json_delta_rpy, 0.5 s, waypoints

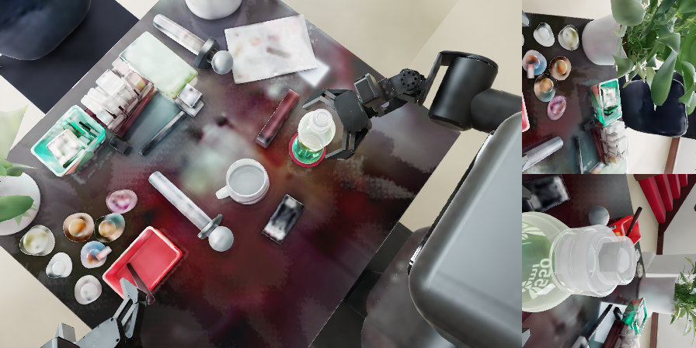R 261 -140 127, 45 78 -43, 86 -50 0, 107. L 361 325 247, 79 -23 -57, -26 -96 3, 107. Camera 202 97 870, 12 -15 -98, -79 -62 0

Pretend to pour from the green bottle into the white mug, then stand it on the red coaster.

{"right": {"position": {"x": -31.5, "y": -54.6, "z": 54.8}, "rotation": {"roll": -0.2, "pitch": 0.0, "yaw": 0.1}}}
